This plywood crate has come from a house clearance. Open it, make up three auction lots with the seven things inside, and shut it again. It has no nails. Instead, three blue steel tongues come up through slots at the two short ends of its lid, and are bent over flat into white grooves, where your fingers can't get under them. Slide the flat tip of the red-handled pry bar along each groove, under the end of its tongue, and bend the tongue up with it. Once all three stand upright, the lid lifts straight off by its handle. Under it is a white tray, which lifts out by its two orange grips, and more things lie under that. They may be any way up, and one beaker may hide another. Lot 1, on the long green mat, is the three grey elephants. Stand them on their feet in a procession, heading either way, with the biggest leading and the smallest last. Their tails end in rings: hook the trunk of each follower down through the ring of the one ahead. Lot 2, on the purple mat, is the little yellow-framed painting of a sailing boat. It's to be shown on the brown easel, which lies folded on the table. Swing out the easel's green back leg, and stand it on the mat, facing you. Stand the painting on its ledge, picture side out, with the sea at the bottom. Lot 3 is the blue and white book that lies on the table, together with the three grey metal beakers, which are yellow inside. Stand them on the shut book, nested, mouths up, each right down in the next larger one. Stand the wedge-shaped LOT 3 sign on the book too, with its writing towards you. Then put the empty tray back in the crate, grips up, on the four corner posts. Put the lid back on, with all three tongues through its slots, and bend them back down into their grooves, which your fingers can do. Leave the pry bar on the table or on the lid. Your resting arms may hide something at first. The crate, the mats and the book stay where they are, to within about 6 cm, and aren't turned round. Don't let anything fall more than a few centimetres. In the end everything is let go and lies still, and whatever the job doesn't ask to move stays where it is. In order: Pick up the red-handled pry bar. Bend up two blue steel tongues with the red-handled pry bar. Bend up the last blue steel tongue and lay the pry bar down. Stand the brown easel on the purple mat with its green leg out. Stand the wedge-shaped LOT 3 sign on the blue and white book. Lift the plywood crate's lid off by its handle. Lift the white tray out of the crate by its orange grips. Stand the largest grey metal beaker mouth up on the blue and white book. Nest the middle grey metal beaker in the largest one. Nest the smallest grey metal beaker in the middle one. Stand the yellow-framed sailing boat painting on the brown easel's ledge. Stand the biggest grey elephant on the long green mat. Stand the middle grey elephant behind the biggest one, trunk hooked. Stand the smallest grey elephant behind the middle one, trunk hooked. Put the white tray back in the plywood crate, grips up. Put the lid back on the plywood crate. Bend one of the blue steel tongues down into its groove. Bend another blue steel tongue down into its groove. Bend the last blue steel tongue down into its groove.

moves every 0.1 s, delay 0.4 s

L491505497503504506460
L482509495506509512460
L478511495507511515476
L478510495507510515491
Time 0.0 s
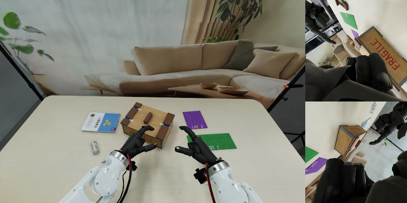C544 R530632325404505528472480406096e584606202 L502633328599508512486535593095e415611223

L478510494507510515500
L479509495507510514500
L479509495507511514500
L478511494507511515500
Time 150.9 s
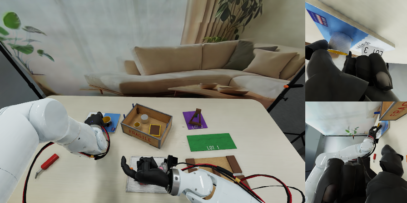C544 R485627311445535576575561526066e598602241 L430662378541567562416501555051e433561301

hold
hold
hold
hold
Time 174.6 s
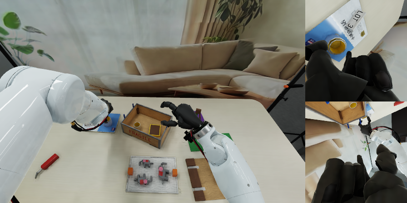C544 R516609347403524509503543410054e575615233 L431651381480598495480501598054e451540303

R516493495 L526482495499494496500
R504499498 L533489493498492495500
R499502499 L536492493499492495500
L536495493499492495500
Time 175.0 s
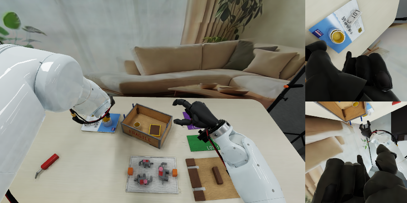C544 R530601343403524509502543410054e582613229 L438638381484599494474501597055e455529300

Re506497500 L536499492498492495500e502497499
Re507497500 L537500493499492494500e500499500
L537505495499492493500
L535510495499492495500
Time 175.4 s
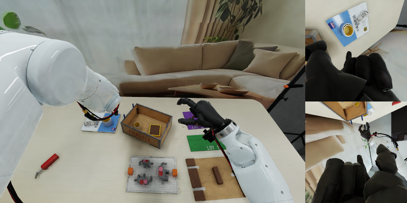C544 R531600343404525509503543410054e584612228 L450635378492599491462506592055e458525299

L532512494499493496500
L521508496499496497500
L513510498500497498500e495510504
L511512499500497498500e494513505
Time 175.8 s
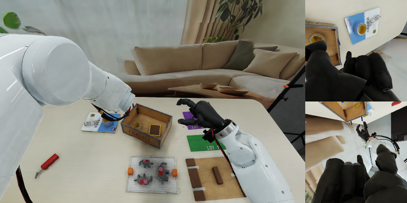C544 R531601342404525509503543410054e585611228 L464637375501599488452511587055e460526299

L513514496499498497500
L510511498500498499500
L507509499
L506507499499499499500
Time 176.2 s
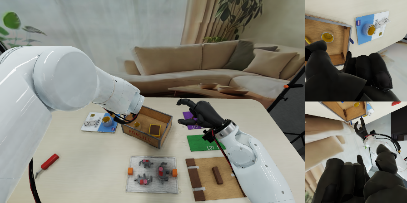C544 R531601342404525509503543410054e585611228 L470641374505599488448512584055e461530299

L505506499e494507502
Re505497501 L506506499500499499500e494508503
Re506497501 L506507498
L505505499500499499500
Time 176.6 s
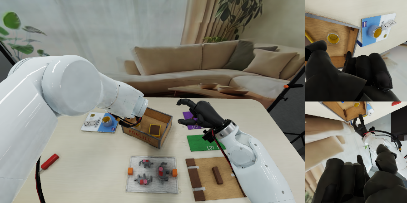C544 R531601342404525509503543410054e586611228 L474645373507599488446514583055e461534300

L503502500
L502501500
hold
hold
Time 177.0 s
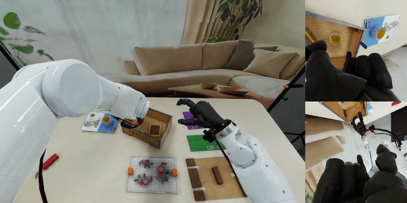C544 R531601342404525509503543410054e587610228 L475648373508599487445515582055e460537301

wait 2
L502511498500502500500
L502520497500503500500
L500522495499504500500
L499513497
L499510499
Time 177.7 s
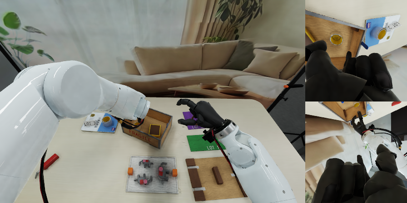C544 R531601342404525509503543410054e587610228 L476649373509599488445515582055e460539301

L500511500
L500511499
L500508499e495509501
L500505500e493506501
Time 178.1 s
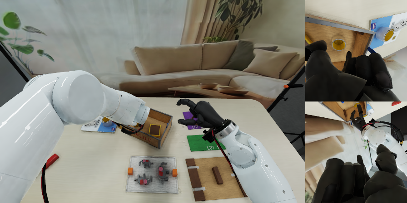C544 R531601342404525509503543410054e587610228 L476656372509599487448516584055e460543301

L501506498
L501507498
L500507499
L500505500
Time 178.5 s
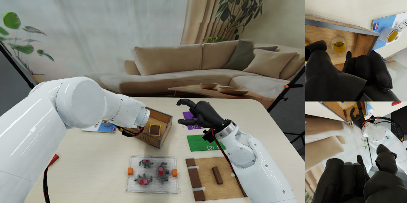C544 R531601342404525509503543410054e587610228 L476659371508599487448515584055e459547302

L499502500
hold
hold
hold
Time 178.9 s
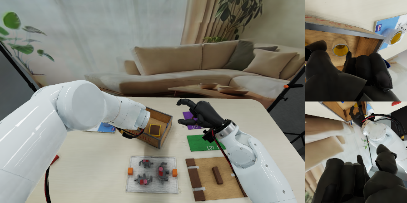C544 R531601342404525509503543410054e587610228 L477662371509599487448516584055e459549302

L499500500500500501462
L499500500500500501462
L500500500500500500489
L500500500500500500490
L500500500500500500490
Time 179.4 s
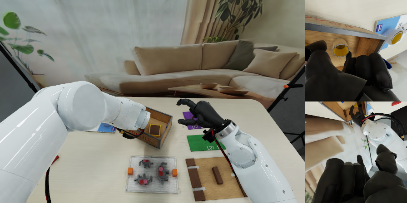C544 R531601342404525509503543410054e587610228 L477662371508599487448515584035e459549302

L500500500500500500490
L500487500
L500474500
L501461501
L501455499
L501452500
L500453499
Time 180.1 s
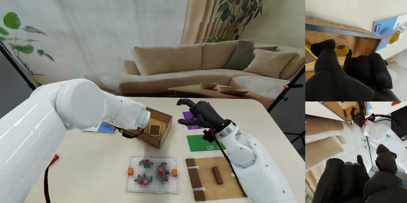C544 R531601342404525509503543410054e587610228 L477657371508599487448515584034e458544301

L500472499
L501491499
L501502497
L501501498
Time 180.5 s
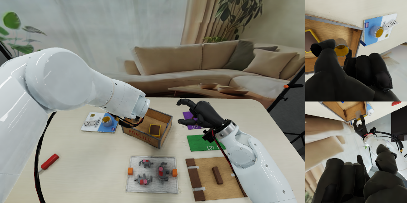C544 R531601342404525509503543410054e587610228 L477641371508599487448515584034e457531300

L501501499
hold
hold
hold
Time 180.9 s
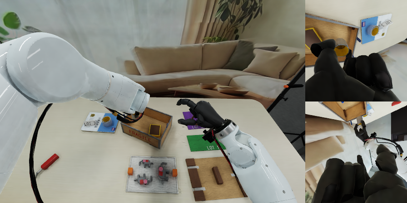C544 R531601342404525509503543410054e587610228 L477636371508599487448515584034e456526299

hold
L486486503500498500490
L472472506500495500490
L463475510501493500490
L464488508501493500490
L468496505500494500490
L468500506500494500490
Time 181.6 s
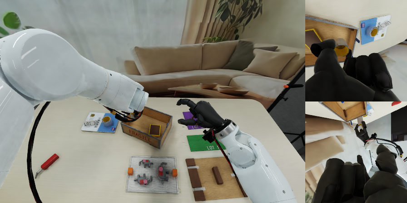C544 R531601342404525509503543410054e587610228 L472631372509599487445516582034e454524299

L466504507500494500490
L468506507500494500490
L473515506500495500490
L478523505500496500490
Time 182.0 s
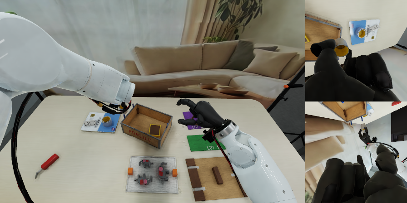C544 R531601342404525509503543410054e587610228 L459628375510599489439515577034e448521299

L480525503500497501490
L488514503
L492511503500499500490
L493513503
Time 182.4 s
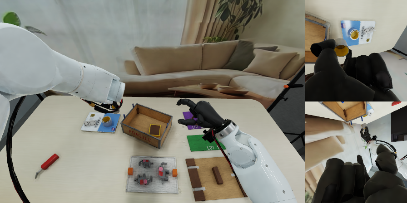C544 R531601342404525509503543410054e587610228 L448633378511599489433516573034e444525300

L492515501500498500490
L494511501
L495508502
L495507502
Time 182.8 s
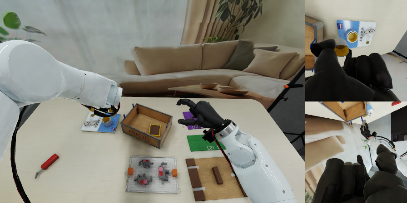C544 R531601342404525509503543410054e587610228 L445639378512599489432516572034e443530301

L495507501
L495507501
L495506501
L496505501501499501490
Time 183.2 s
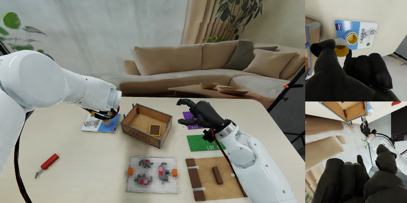C544 R531601342404525509503543410054e587610228 L443643379512599489431516571034e442534302

L497502501
hold
hold
hold
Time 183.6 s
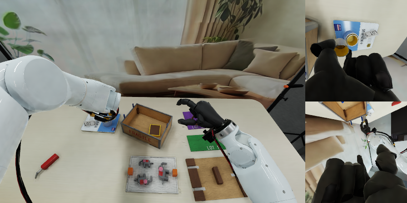C544 R531601342404525509503543410054e587610228 L442646379512599490431516570034e442537303

hold
L486501502500503499490
L476502504499505498490
L476502502499503500490
L483504502500503500490
L485506501500504499490
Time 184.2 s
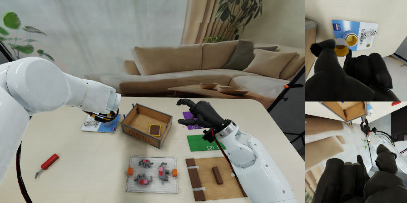C544 R531601342404525509503543410054e587610228 L441647379512599490432516572034e441537303

L484505501
L493504500
L498505500
L499505500
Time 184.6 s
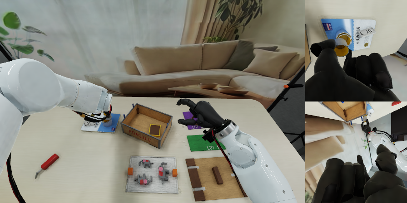C544 R531601342404525509503543410054e587610228 L433648380513598489436517575034e437538302

L500504500
L500505500
L500506500
L500507500
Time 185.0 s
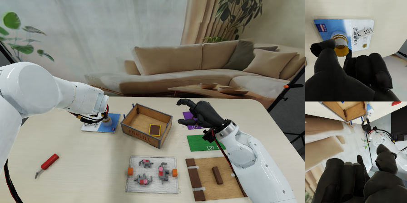C544 R531601342404525509503543410054e587610228 L431650380513599488436517575034e436540302

L501507500
L501507500
L501505500
L500502501
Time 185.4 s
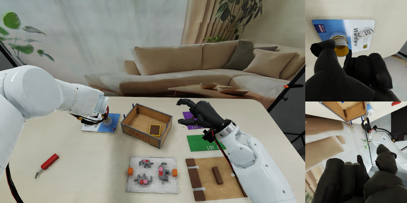C544 R531601342404525509503543410054e587610228 L430652380513599489436517575034e436542303

hold
hold
hold
L501501499499501500516
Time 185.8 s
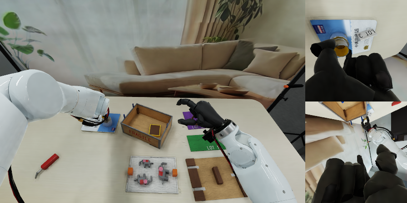C544 R531601342404525509503543410054e587610228 L431654380513599489436517575034e436544303

L501501499499501500516
L500500500500500500507
hold
hold
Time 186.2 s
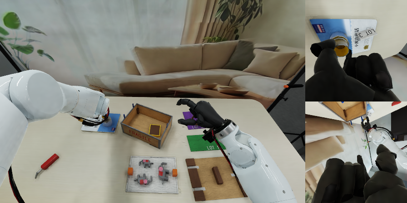C544 R531601342404525509503543410054e587610228 L431654380513598488437517575035e436544303

hold
hold
hold
hold
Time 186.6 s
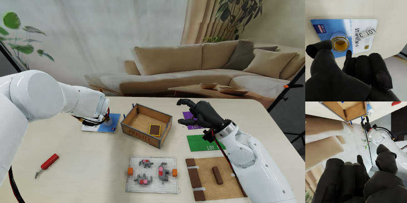C544 R531601342404525509503543410054e587610228 L431654381513598488437517576043e436542303

hold
L498483502500500500540
L496466504500501500540
L510465503502505501519
L525476497502509501505
L529487493501510500500
L529490495501510500500
L533491494502511501500
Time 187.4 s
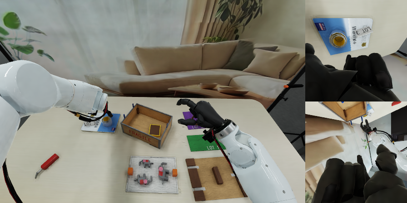C544 R531601342404525509503543410054e587610228 L431644382512599489438516577083e436536302

L536492493502511501500
L535494492502511501500
L536496493502512501500
L536497493501512501500
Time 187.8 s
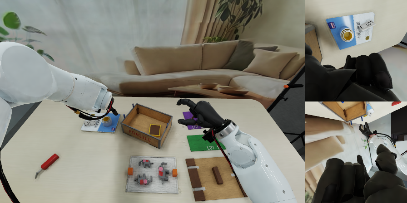C544 R531601342404525509503543410054e587610228 L443639380509599490450513586084e440529301

L535500493502511501500
L536503493502512501500
L535505492502511501500
L534509493502511500500
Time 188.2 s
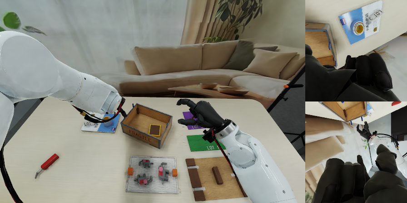C544 R531601342404525509503543410054e587610228 L457637377506599492465510593084e445526300

L534513493501511501500
L533514493501511501500
L533514495502511500500
L531515495502510500500
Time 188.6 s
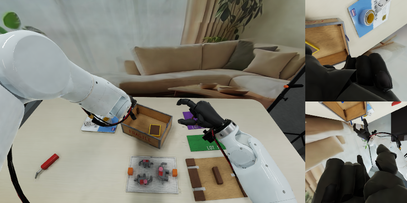C544 R531601342404525509503543410054e587610228 L471639375504600495480506598084e451526300

L530515495502509501500
L519509497501506501500
L515507498501505500500
L515507499502505500500
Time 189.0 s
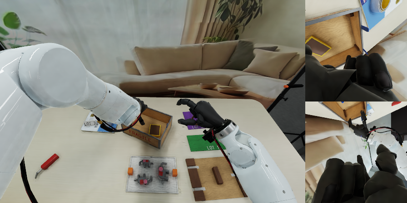C544 R531601342404525509503543410054e587610228 L484645372502600497495504600084e456531300

L516508497501505500500
L512506498501504500500e498508502
L510504499501503500500e495507502
L509504499500502500500
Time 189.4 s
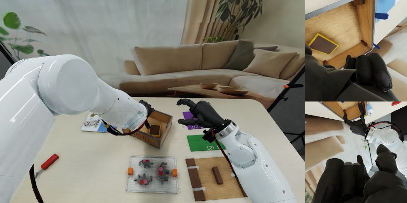C544 R531601342404525509503543410054e587610228 L491649371501600498503502600084e460535301

L509503499
L508503499500502500500
L508503499501503500500
L507503499
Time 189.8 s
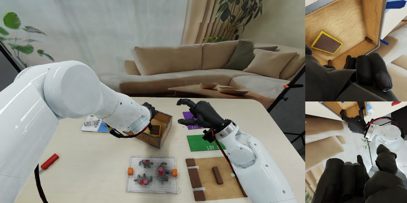C544 R531601342404525509503543410054e587610228 L495651370500600499508501600084e460538301

L504502500e495504501
L501500500e494502501
hold
hold
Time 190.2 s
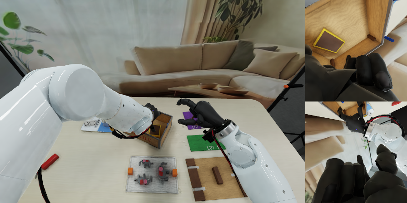C544 R531601342404525509503543410054e587610228 L497652369500600500510500599084e461539301

hold
hold
hold
hold
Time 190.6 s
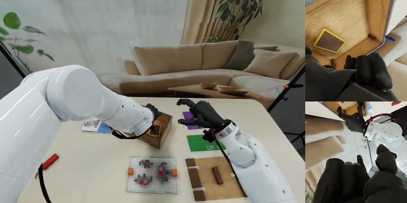C544 R531601342404525509503543410054e587610228 L498652369500600500511500599084e460540301

L500511500
L500520500
L499522499
L499514500
L499511501
L500510501
L500510501e495512501
L500509501e494511501
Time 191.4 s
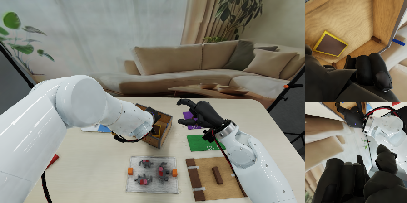C544 R531601342404525509503543410054e587610228 L498659369500600500511500599084e460546301

L500506501
L501505500
L500506501
L500507500
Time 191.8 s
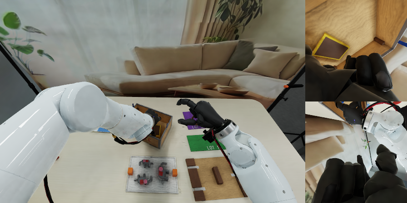C544 R531601342404525509503543410054e587610228 L497663369500600500511500599084e460550301

L500506500
L500503501
hold
hold
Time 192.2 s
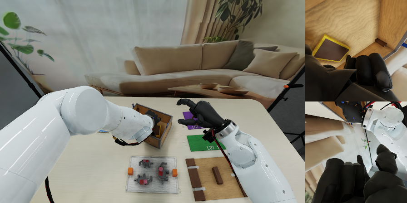C544 R531601342404525509503543410054e587610228 L498665369500600500510500599084e459553301

hold
hold
L500500500500501500471
L500500500499501500471
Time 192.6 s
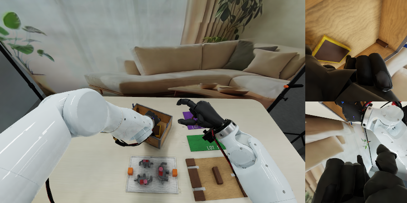C544 R531601342404525509503543410054e587610228 L498666369500600500511500599084e459554301

L499500500500500500489
L499500500500500500490
L500500499500500500490
L500485499
L500469500
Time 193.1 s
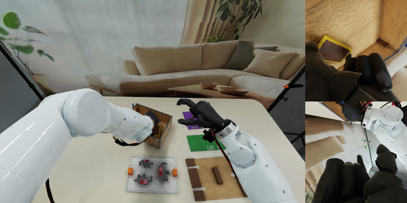C544 R531601342404525509503543410054e587610228 L498666369500600500511500599070e459553301

L501454502
L501449501
L500447496500502498490
L499447491499504495490
